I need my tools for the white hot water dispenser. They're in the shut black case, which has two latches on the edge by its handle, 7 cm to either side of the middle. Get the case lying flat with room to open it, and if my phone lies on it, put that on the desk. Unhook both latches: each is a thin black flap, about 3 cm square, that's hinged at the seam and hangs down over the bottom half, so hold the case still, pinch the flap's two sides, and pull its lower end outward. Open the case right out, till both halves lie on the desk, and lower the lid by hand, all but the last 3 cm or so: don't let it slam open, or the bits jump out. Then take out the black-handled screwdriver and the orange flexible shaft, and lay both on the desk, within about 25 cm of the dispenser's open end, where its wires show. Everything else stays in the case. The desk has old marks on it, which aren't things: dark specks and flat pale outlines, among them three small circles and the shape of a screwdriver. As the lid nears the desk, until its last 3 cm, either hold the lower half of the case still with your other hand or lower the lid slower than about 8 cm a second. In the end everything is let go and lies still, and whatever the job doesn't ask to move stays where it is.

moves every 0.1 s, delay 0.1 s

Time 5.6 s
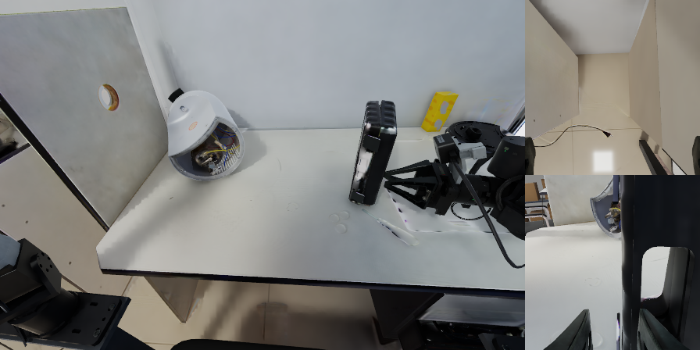C540 R562576334407510535536507593030 L371528359501587550600504492098

R496498514502504500500
R494497514503504500500
R493498513503504500500
R494499514503504500500
R495498514503504500500
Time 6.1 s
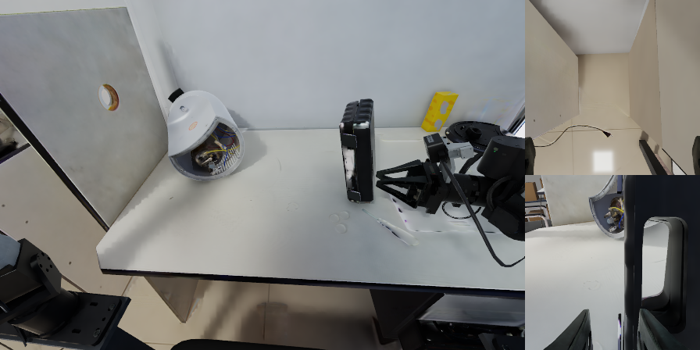C540 R559577335407510536537508593030 L371528359501587550600504492098

R498497513503504500500
R500497511503503500500
R501497510503503500500
R501497510503503500500
R501498509502503500500
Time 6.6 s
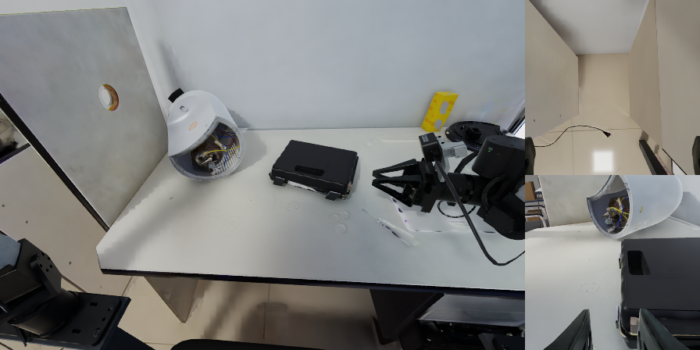C540 R558577336408510537538507592030 L371528359501587550600504492098

R501498509502503500500
R501498507
R501499505
R500499502
hold
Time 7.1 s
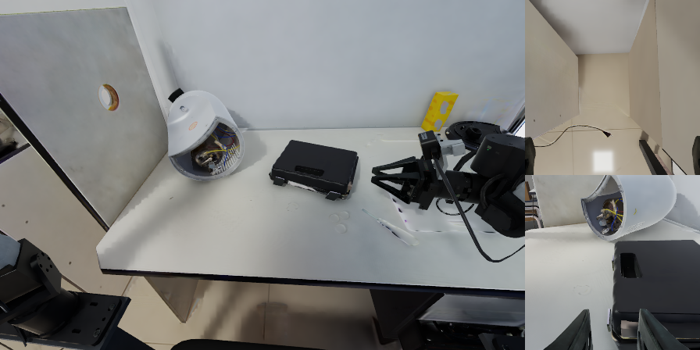C540 R558576338408509539540506592030 L371528359501587550600504492098

hold
hold
R500500500500499500470
R500500500500499500470
R500500500500499500489
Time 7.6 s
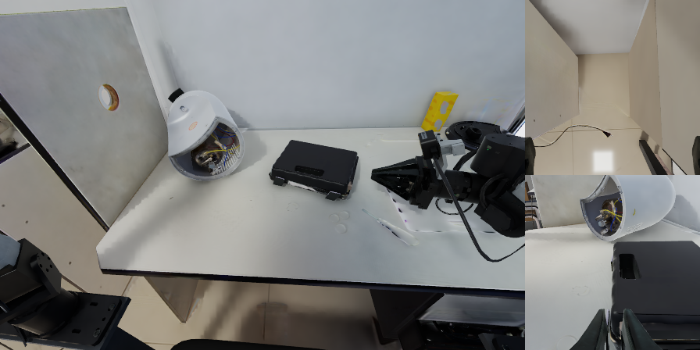C540 R558576338408509539540505592006 L371528359501587550600504492098

hold
hold
hold
hold
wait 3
R494494503498501499530 L501485501506498499460
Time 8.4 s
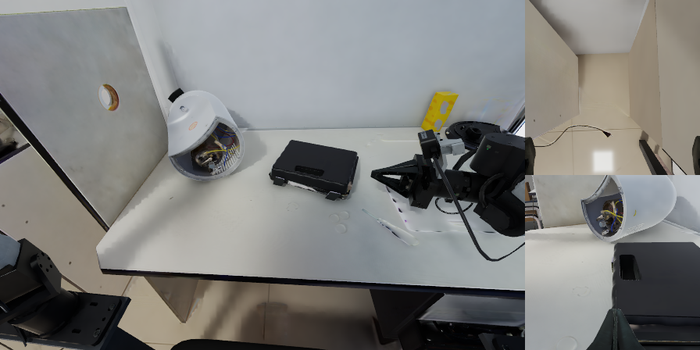C540 R558576338408509539539505592000 L371528359501587550600504492098

R488488506497501498530 L502469502511496499460
R485483509496502497520 L503459502515494498460
R485481510496503496500 L506449502519495499471
R487488510494504495500 L511448500520496500480
R488494509492505494500 L513446500521497501494
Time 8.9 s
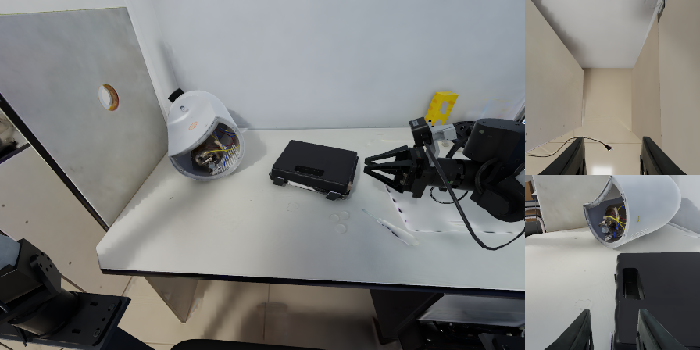C540 R553570340408512537538507592030 L371519360497581559600505497033

R489498509492505493500 L518444500521498503500
R490498508492505492500 L521443500522500504500
R491498508493505492500 L523445500521501505500
R492499507493505491500 L528449499521503506500
R493499506494504490500 L532451499520505507500
